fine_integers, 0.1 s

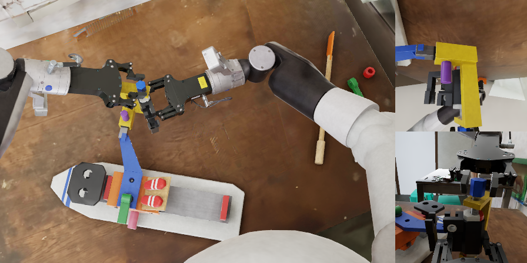R 477 -40 139, 9 100 3, 99 -9 6, 46. L 487 -27 225, -27 -82 -50, 95 -32 1, 30. Camera 154 5 979, 25 -12 -96, -44 -90 0
47671,-4025,13855,-12211,-11878,-13329,4582,48674,-2674,22527,18795,13445,-10721,2996

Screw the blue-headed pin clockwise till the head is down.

47676,-4041,13855,-12199,-11882,-13326,53,48529,-2971,22698,18278,13895,-10445,2971
